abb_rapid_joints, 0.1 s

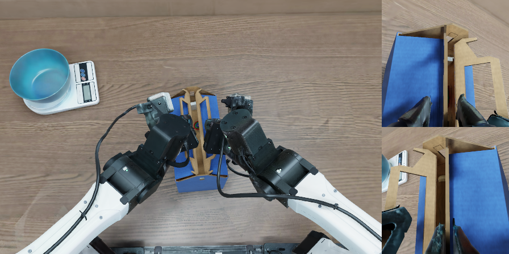R joints 42 71 51 -20 6 46, 292 -19 213, 65 44 -62, 8 -85 -53, 7. L joints -41 70 51 -20 -14 -53, 302 41 212, 73 -30 -61, 8 -85 52, 20. Camera 26 22 900, 36 0 -93, -2 -100 -1
T_ROB_R: MoveAbsJ [42.4,70.9,51.4,-19.6,5.7,46.3], vmax, fine, tool0;
T_ROB_R: g_MoveTo 7.5;
T_ROB_L: MoveAbsJ [-40.8,70.2,50.6,-19.7,-14.3,-52.7], vmax, fine, tool0;
T_ROB_L: g_MoveTo 20.0;

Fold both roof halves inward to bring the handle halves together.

T_ROB_R: MoveAbsJ [42.4,70.9,51.8,-20.1,6.2,46.5], vmax, fine, tool0;
T_ROB_R: g_MoveTo 20.1;
T_ROB_L: MoveAbsJ [-40.9,70.1,50.5,-19.9,-13.6,-52.6], vmax, fine, tool0;
T_ROB_L: g_MoveTo 19.7;
